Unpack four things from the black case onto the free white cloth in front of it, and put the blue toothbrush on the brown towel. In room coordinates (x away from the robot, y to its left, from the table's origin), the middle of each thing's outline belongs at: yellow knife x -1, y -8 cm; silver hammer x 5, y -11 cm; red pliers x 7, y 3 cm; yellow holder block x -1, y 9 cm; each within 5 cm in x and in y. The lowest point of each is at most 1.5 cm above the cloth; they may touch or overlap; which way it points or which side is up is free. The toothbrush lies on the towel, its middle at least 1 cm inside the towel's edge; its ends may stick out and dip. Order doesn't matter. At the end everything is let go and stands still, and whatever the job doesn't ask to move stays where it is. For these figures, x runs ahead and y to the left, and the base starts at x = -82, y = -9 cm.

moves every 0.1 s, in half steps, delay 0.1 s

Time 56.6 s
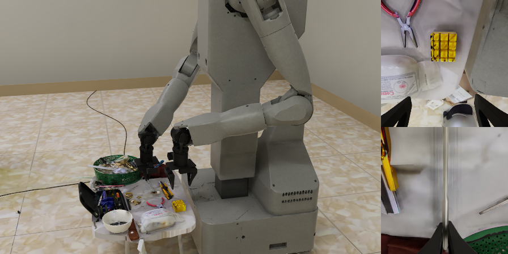C520 R450732706497600506406499466006e505622779 L490708643500600500593500536069e594623639 E500553

R500510490
R498514491
R498514489
R498506489
R499500487
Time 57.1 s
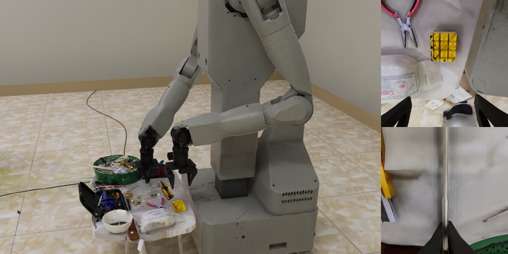C520 R451735706497600506406500466006e506623777 L490708643500600500593500536069e594623639 E500553

R498498489500498500518
R496498491500498500518
R494496490500500502515
R496498491
R497498493
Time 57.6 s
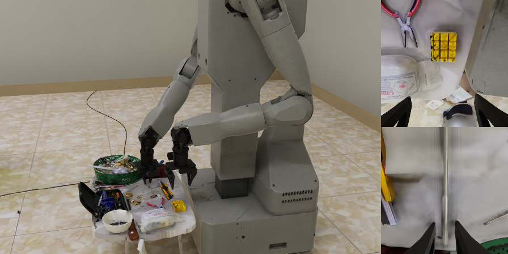C520 R451735705498600506406500466021e506623776 L490708643500600500593500536069e594623639 E500553

R497498495
hold
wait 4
R500478500
R500454502
R494428509498500500540
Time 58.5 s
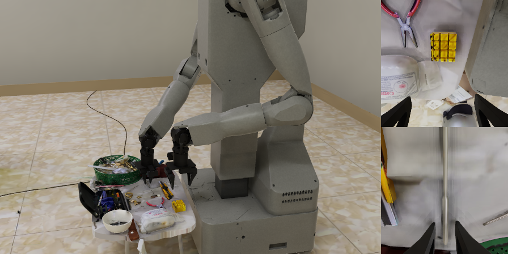C520 R452733704498600507406500466021e506623777 L490708643500600500593500536069e594623639 E500553

R486416526496500499540
R483426543496504499535
R479436549494506499516
R483446550494508499506
R491450549495506497500e519480553
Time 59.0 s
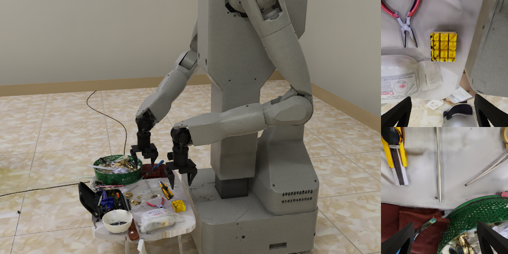C520 R447715709498600502405499468069e504618789 L490708643500600500593500536069e594623639 E500553

R503474533e520490533
R513496515
R514504503
R507502497
R504502499
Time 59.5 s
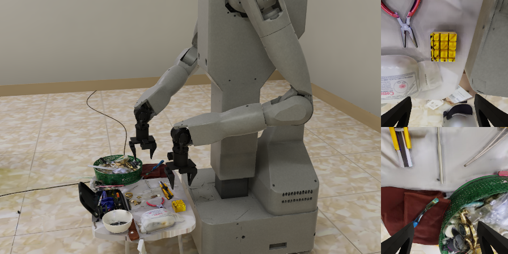C520 R446709714500600500404500471069e506615796 L490708643500600500593500536069e594623639 E500553

hold
hold
hold
hold
hold
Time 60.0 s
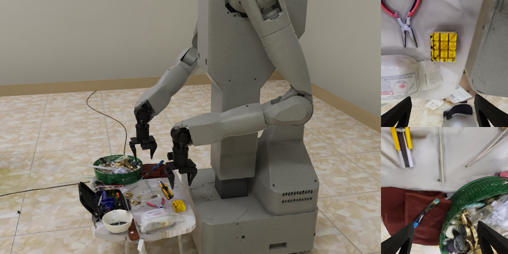C520 R447710714500600500404500471069e506615796 L490708643500600500593500536069e594623639 E500553

hold
hold
hold
hold
hold
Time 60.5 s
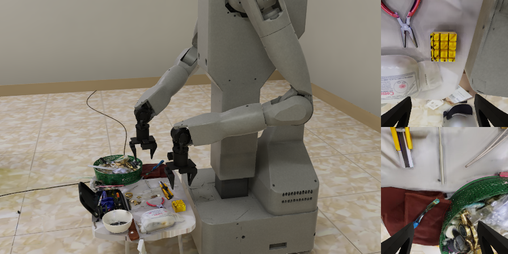C520 R447710714500600500404500471069e506615796 L490708643500600500593500536069e594623639 E500553

hold
hold
hold
hold
hold
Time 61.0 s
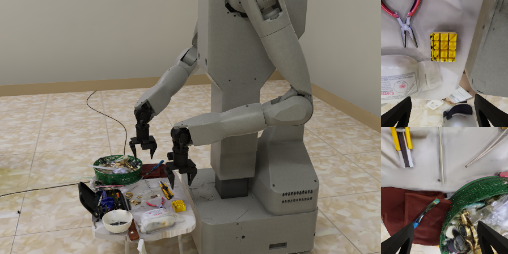C520 R447710714500600500404500471069e506615796 L490708643500600500593500536069e594623639 E500553

done
